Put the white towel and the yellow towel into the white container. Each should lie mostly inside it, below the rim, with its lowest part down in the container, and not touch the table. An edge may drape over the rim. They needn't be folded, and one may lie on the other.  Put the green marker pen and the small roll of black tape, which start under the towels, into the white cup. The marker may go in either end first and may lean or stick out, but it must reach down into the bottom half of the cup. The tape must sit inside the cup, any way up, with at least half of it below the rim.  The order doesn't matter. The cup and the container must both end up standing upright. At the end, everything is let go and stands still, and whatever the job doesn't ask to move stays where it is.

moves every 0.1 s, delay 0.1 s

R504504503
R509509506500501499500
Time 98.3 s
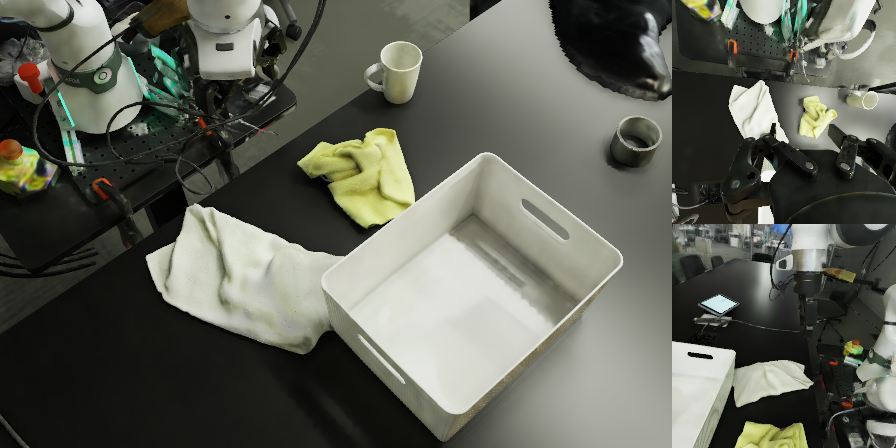C557 R466693431501598520569485571088e380586491

R522521515500504498500
R534533523500506497500
R544545532500510496500
R550552536500513495500
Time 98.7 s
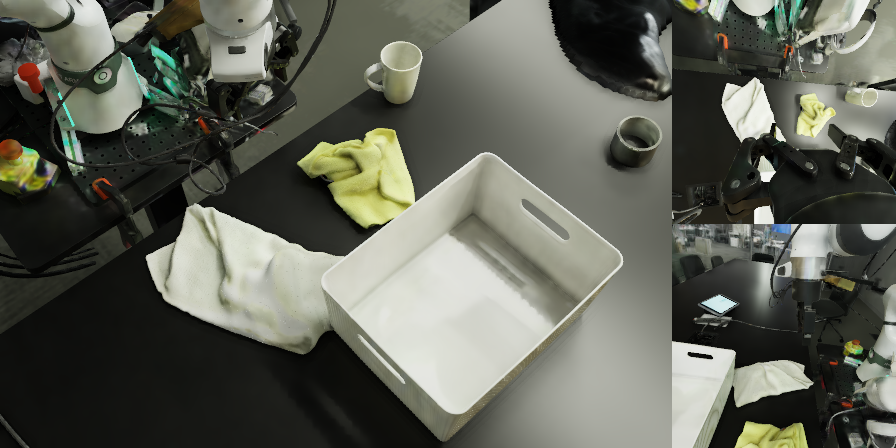C557 R472698434504598520570484569088e382585489

R552556538499515495500
R552558537499516494500
R552558536499517494500
R552559535499517494500
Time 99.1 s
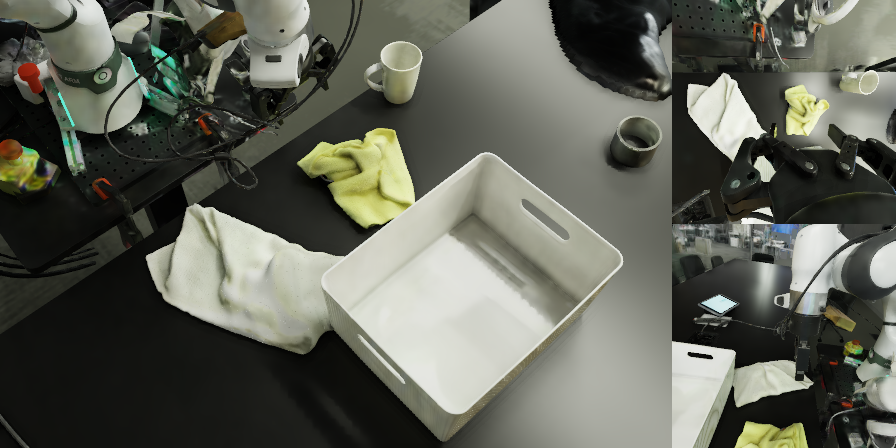C557 R487714446512598517577480560088e393585483

R550559533499516494500
R549559532500515495500
R542554527500512496500
R538548522501510497500
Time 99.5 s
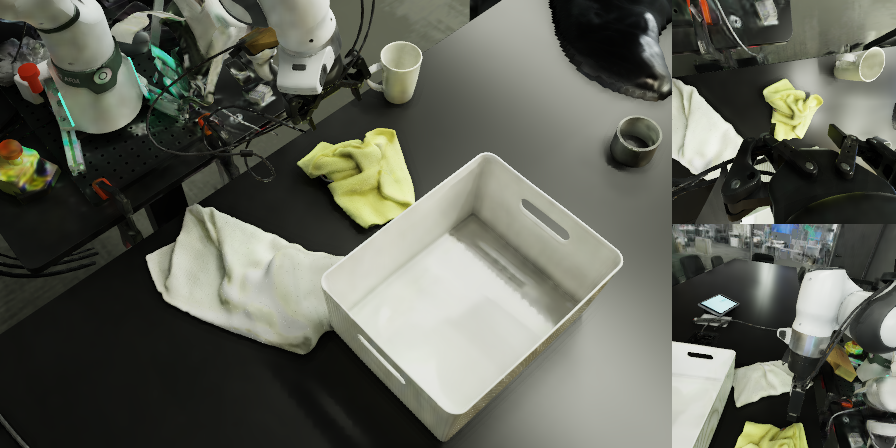C557 R501732457520597512584476549088e410588475

R530536514501508498500
R522527508501506498500
R515515503501505498500
R511506501501504499500
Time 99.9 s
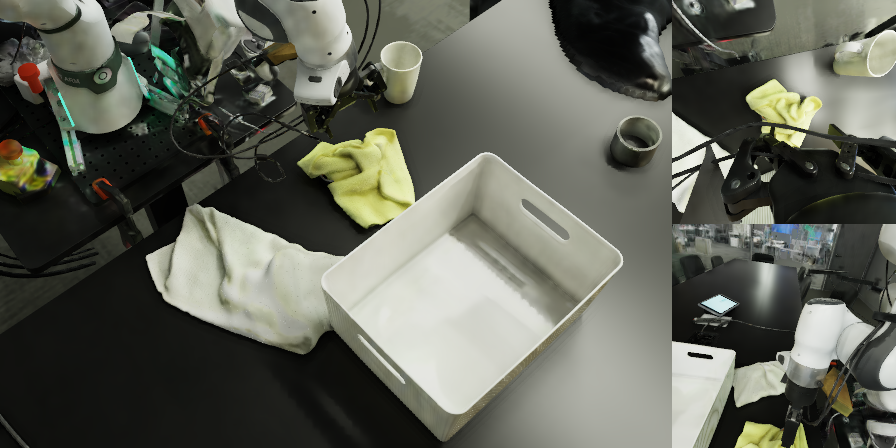C557 R507742460522597511586475545088e422593471

R508501501501503499500
R507498501
R505498501
R504498501
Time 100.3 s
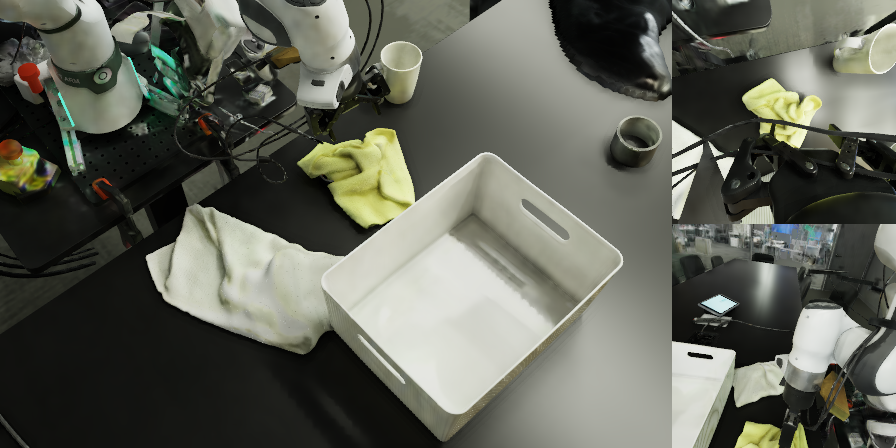C557 R508743460523597511586475544088e424594470

R504499501
R503499501
R502500501
hold
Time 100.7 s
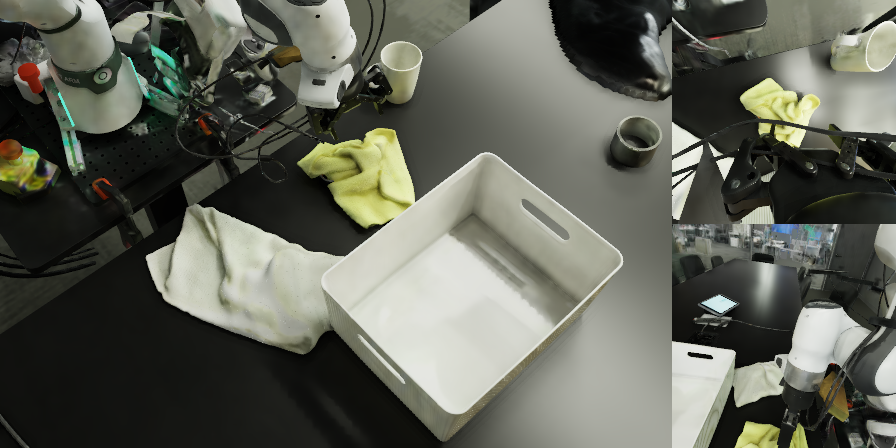C557 R509742460523597511587474542088e424594470

hold
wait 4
R500507500
R501513500
R501527500
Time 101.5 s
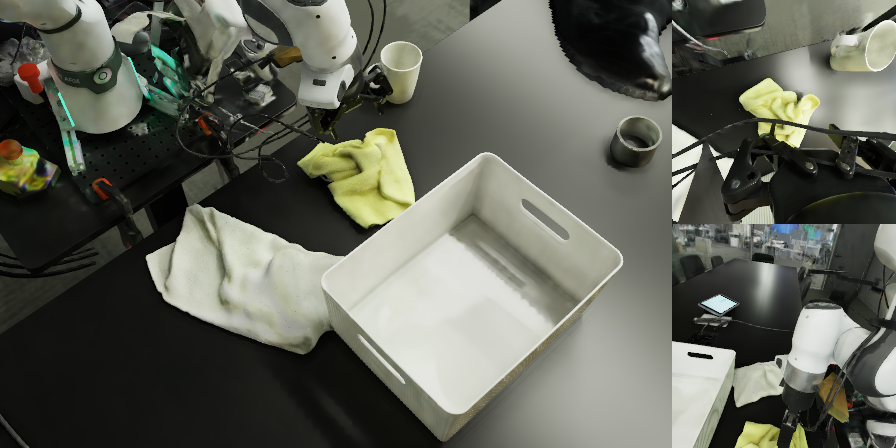C557 R509743461523597511587474542088e426595469

R501539499
R501543498
R502544497
R502537496
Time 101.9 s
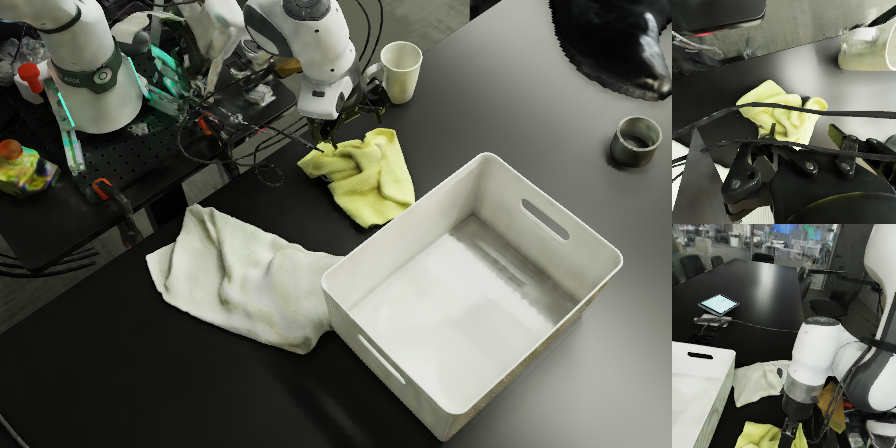C557 R509752461523597511588474541088e431599466

R503530496
R503521496
R503514496
R503507497500498499460
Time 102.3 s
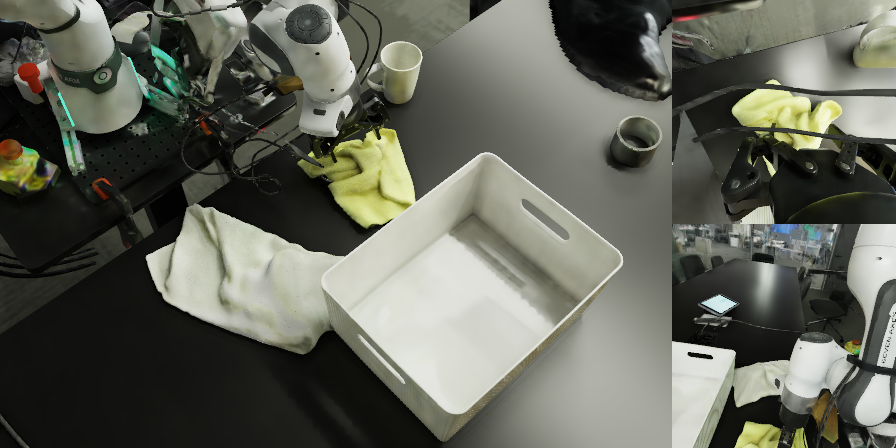C557 R509761461523597511588475540088e438605461

R502503497500498499460
R500502497500498500460
R497504498500498501460
R495506498500498501460
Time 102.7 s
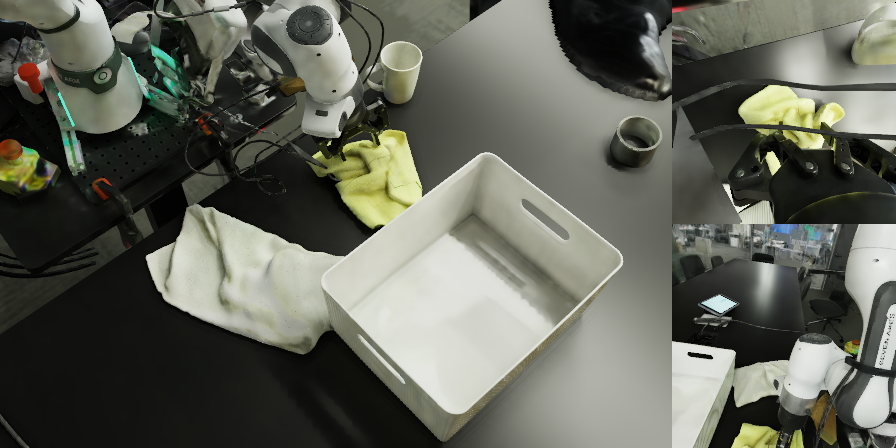C557 R511761461524596510588473540062e439606460

R495507499501498501460
R494507499501498501460
R494507499501497501463
R493508499501497502472
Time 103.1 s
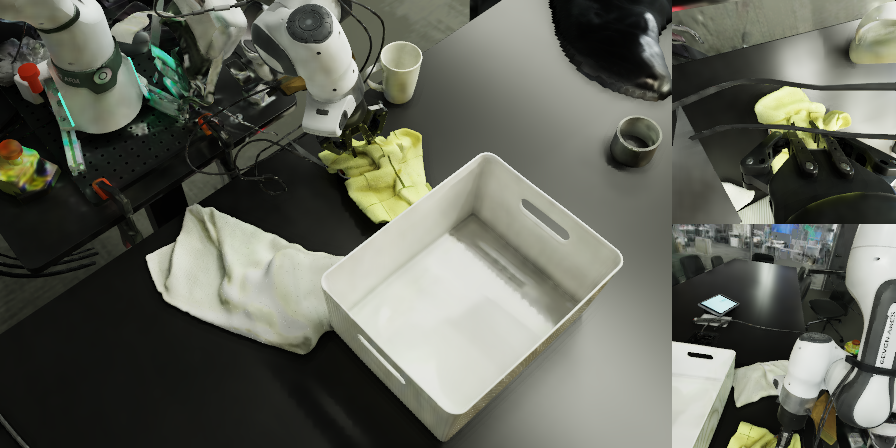C557 R511760461525596510588473540025e438605460

R492508498500497502476
R492508498500497502476
R492508498500497502476
R492508498500497502490
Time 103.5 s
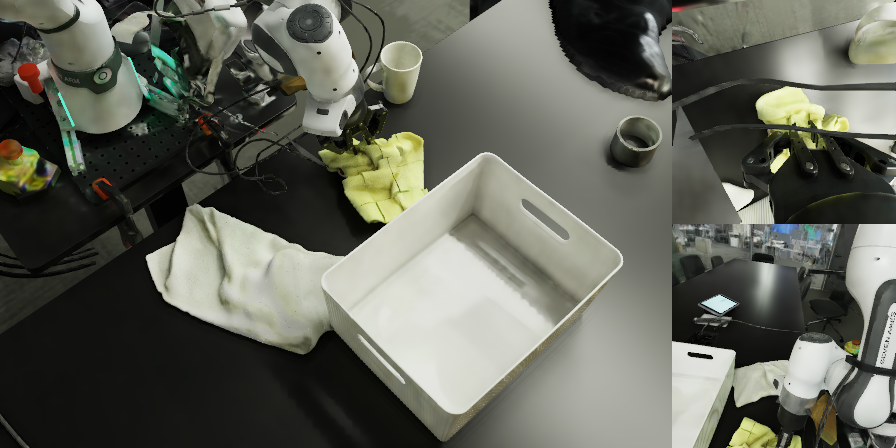C557 R511760461525596510588473540025e438606460

R492508498500497502490
R492508498500497502490
R492508498500497502490
R492508498500497502490
R492508498500497502490
R492508498500497502490
R492508498500497502490
R492508498500497502490
R492508498500497502490
R492508498500497502490
R492508498500497502490
R492508498500497502490
R492508498500497502490
R492508498500497502490
R492508498500497502490
R492508498500497502490
R492508498500497502490
R492501498500497502490
R492494498500497502490
R492478498500497502490
R492463498500497502490
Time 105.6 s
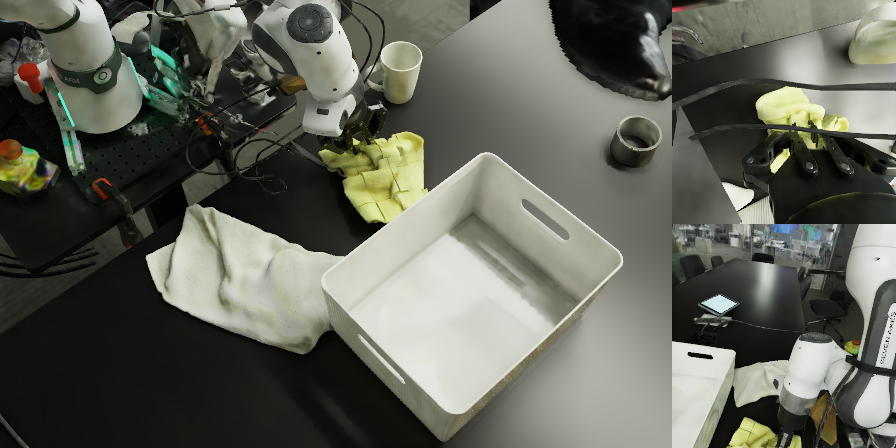C557 R511760461525596510588473540025e437604461

R492449498501497502490
R490438499
R488426498
R485418497
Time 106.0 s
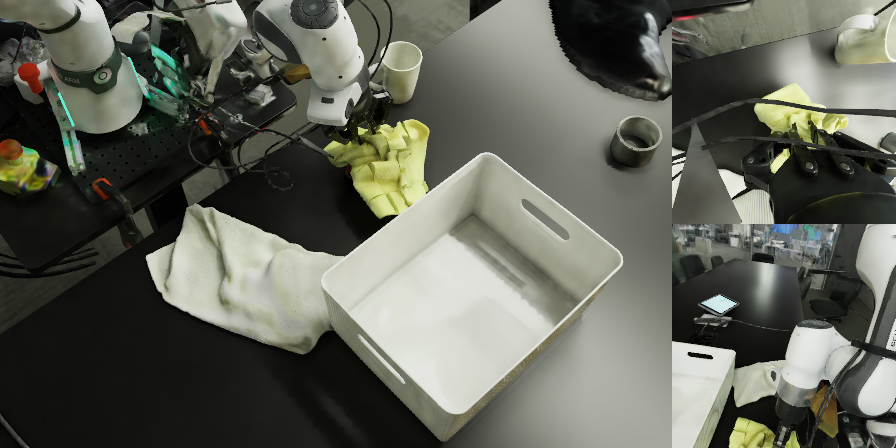C557 R514750460525596512587472541025e431599465

R485410492
R485406488499499503490
R487408478498499503490
R490411470498500503490
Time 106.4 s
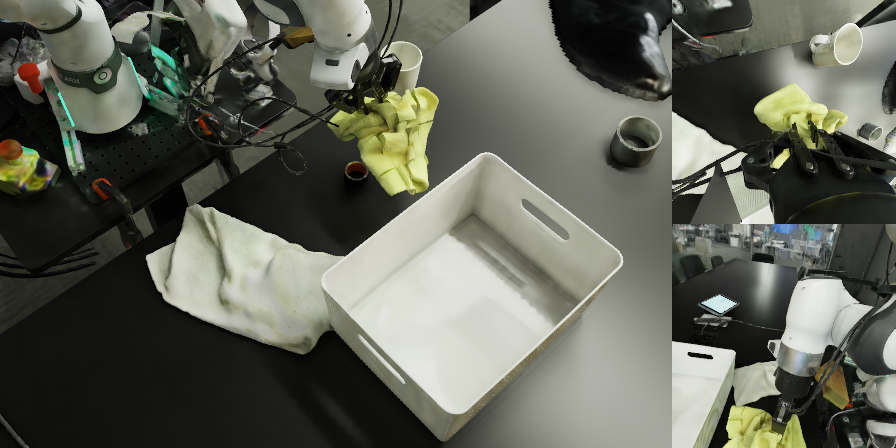C557 R515723457526596512587472541025e413589474

R497420458499500503490
R502428447499500503490
R508442436500499503490
R513453428500499504490
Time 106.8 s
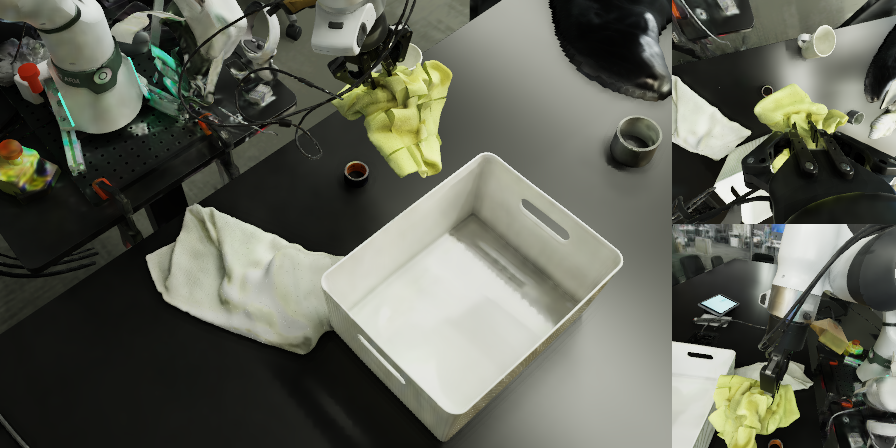C557 R518700445527596511587471540025e403586477

R517468422500498504490
R522480418500497504490
R526495415500497504490
R528505413500496505490
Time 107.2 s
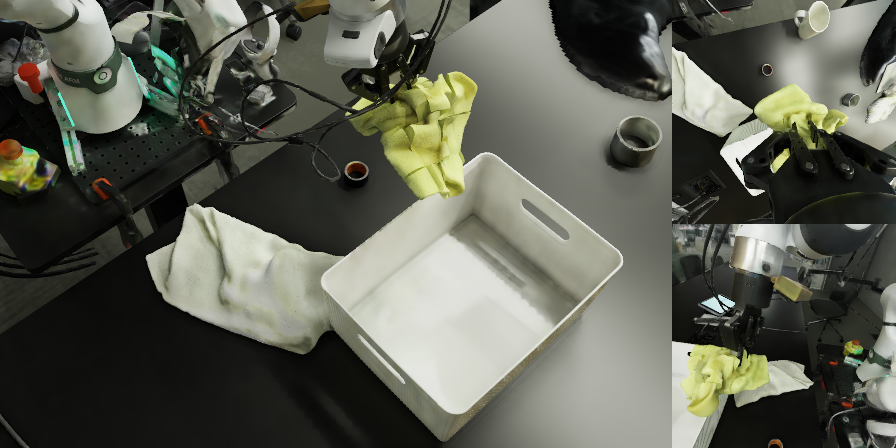C557 R524690426528595511587470539025e407588472

R529514413500496505490
R530519413500496505490
R529524415500496504490
R527528418500497504490
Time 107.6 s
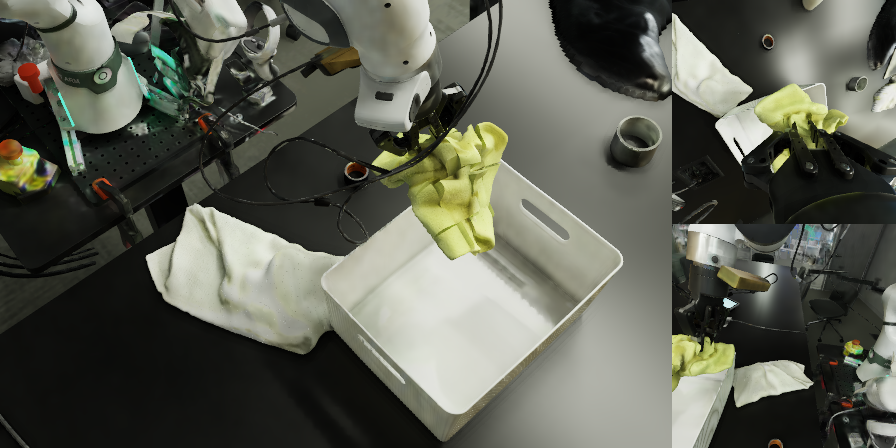C557 R534694400527596511587471539025e421596458

R522529428500497504490
R518529438500496504490
R512524456500496504490
R506518469499496504490
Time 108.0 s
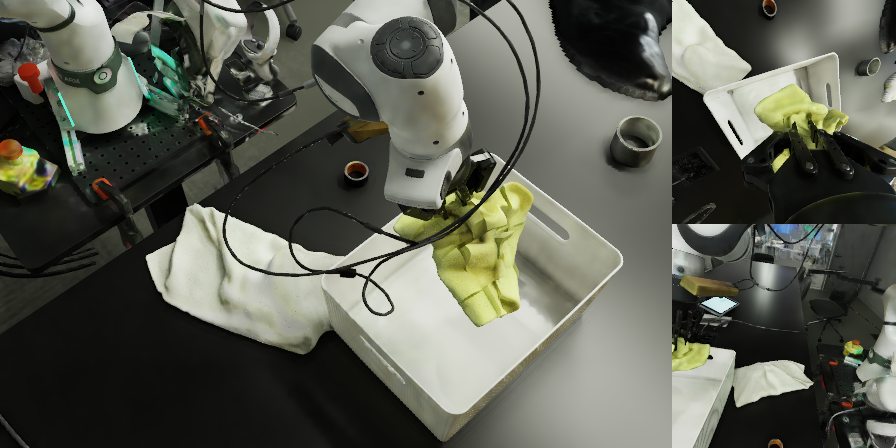C557 R540702384527596511587471539024e431605448

R500509481499496504490
R495502488499497504490
R492498491499497504490
R490497493499497504490
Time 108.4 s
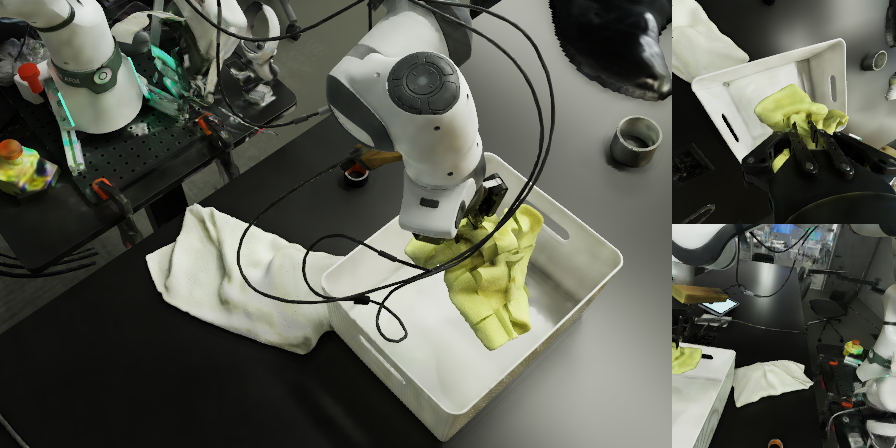C557 R544706379527596511587471539024e435611444

R489498493499497504490
R488499494499497504490
R490499494500498503490
R493499496
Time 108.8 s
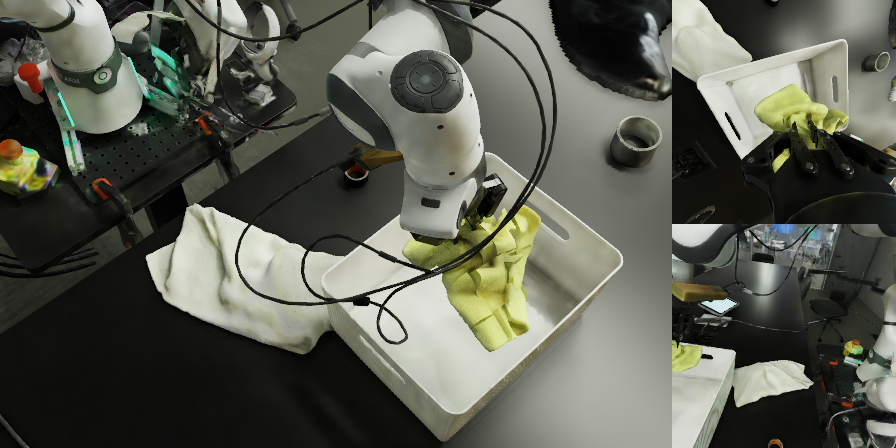C557 R542705379525596511587473541024e435611443

R496500498
R499500499
hold
hold
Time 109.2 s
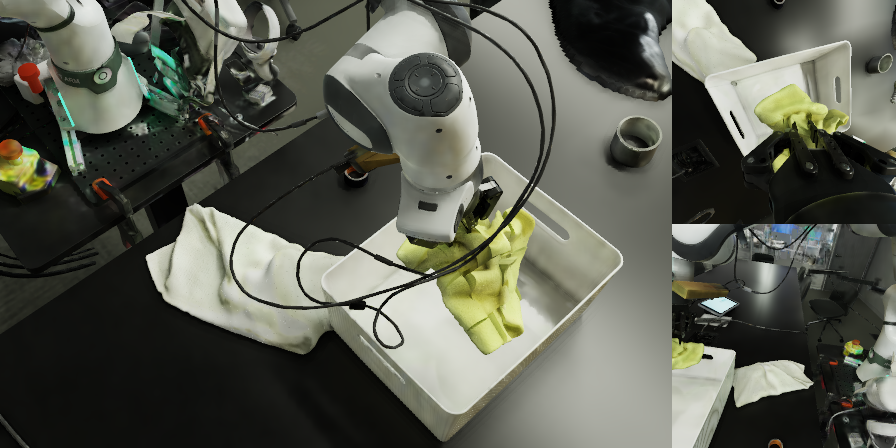C557 R541705377523597512587474541024e435611443

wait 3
R501507502
R502513502
R502529503
R503543503
R504554502
R504560502
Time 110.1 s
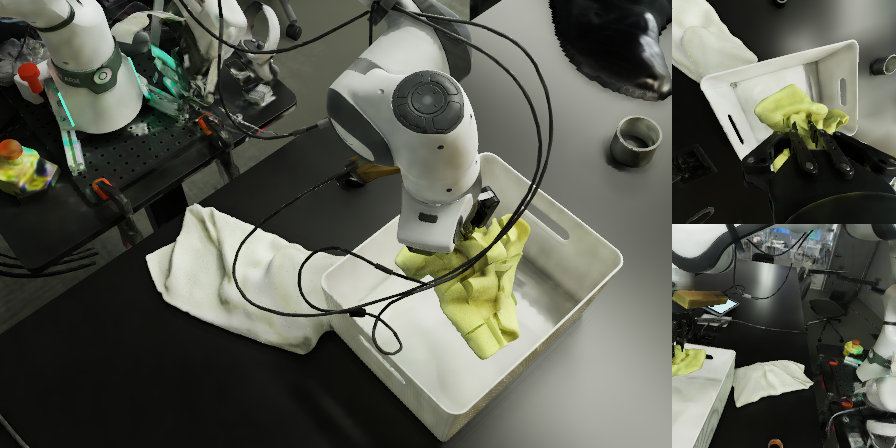C557 R540715378522597513587475542024e437615441

R504561501
R503559501
R503554501498501498490
R504550502498501497490
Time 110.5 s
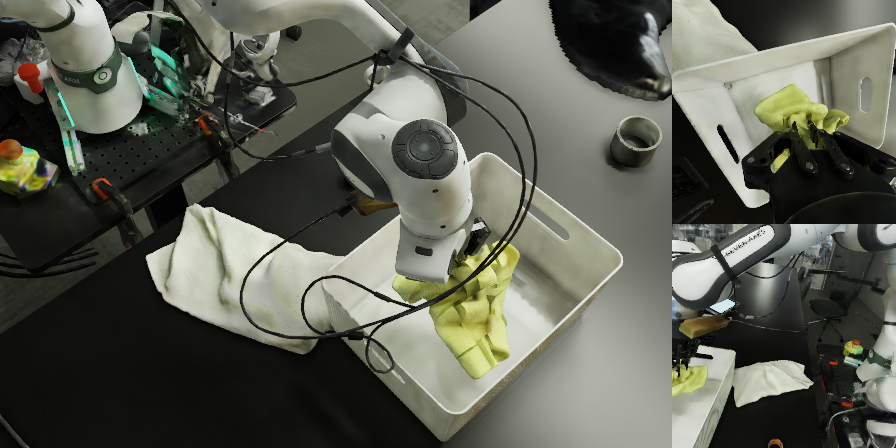C557 R540731378521597513587476542024e440621438

R504543502498501497490
R504537502499501497490
R503529501499501497490
R504523500499501497490
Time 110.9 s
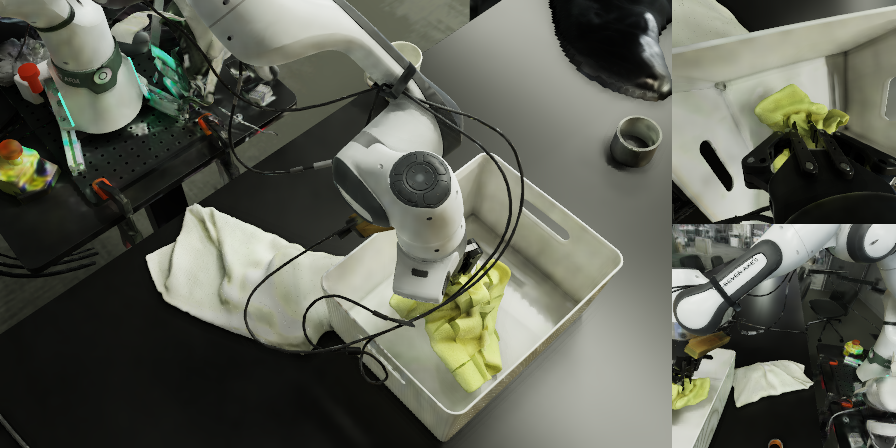C557 R540746379520597512587477543024e443627436

R505515500499502497540
R506510500499502496540
R507505500499502496540
R507502500500502496535
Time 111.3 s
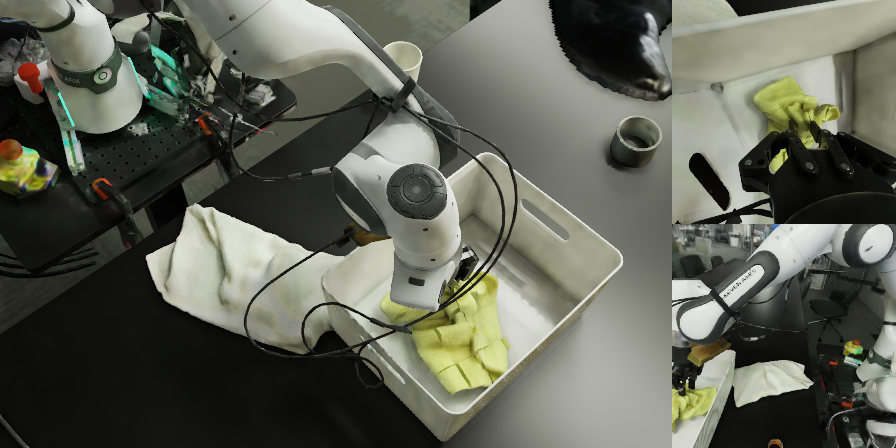C557 R540750379520597512587477543043e444629435

R506500500500502497526
R505500499500501497517
R505500499500501497508
R504501500500501497500
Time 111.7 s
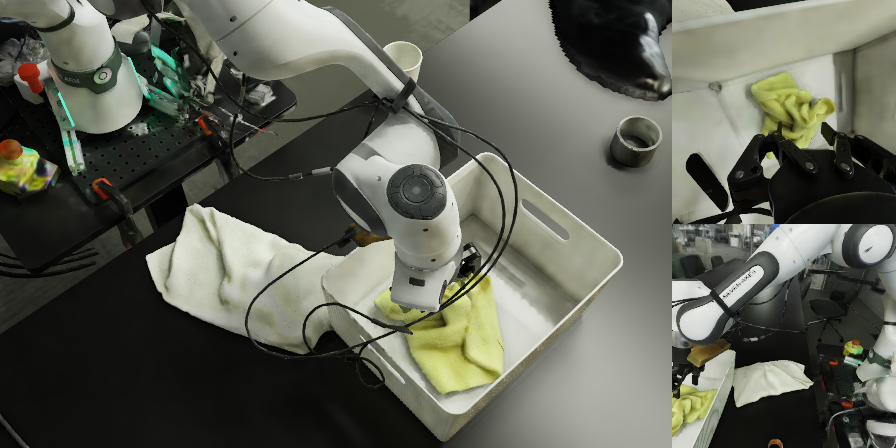C557 R540750379521597512587476543069e445630435

R504501500500501497500
R502501500
hold
hold
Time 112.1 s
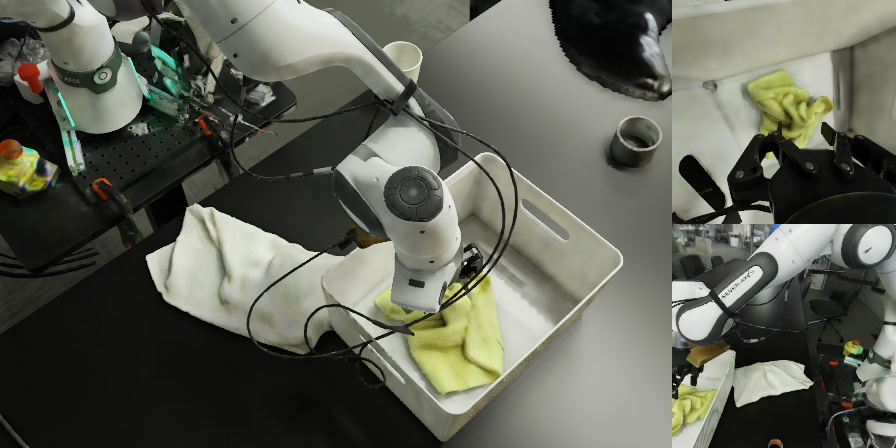C557 R542750378523597512587474542069e445630435

hold
R498499501
R498499501
R498499501
R498499501
R498499501
R498499501
R499498501
R499498501
